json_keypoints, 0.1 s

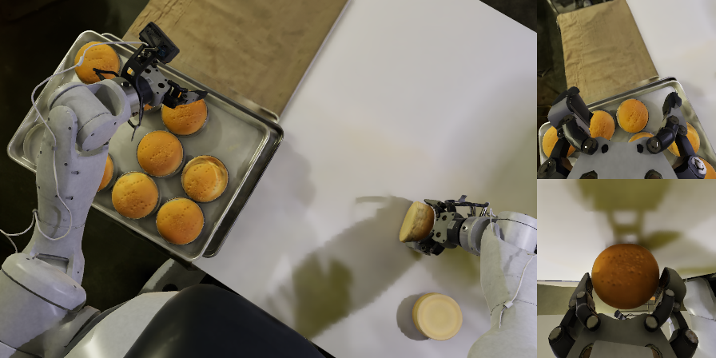R 466 -250 5, -8 49 -87, -99 -17 0, 109. L 453 347 203, 79 -22 -57, -27 -96 0, 120. Camera 227 11 1155, 13 8 -99, 52 -85 0
{"right": {"points": [475.5, -308.7, 109.3, 529.0, -238.7, 5.5, 402.1, -260.6, 5.2]}, "left": {"points": [358.3, 373.6, 272.3, 434.3, 279.9, 203.4, 471.6, 415.0, 203.3]}}

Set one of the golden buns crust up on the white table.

{"right": {"points": [473.7, -307.5, 105.5, 524.8, -238.8, 1.0, 402.6, -260.1, 0.8]}}
